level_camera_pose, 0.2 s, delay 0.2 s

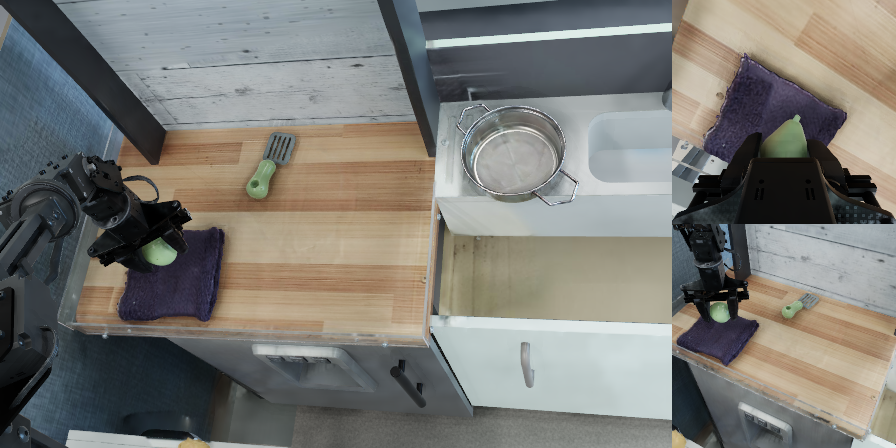R -364 633 307, 0 100 0, 91 0 41, 35. Camera 686, -24 87 43, 96 27 0
R409658327500600500591500541035

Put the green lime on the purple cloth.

R406662326501600500593499536027
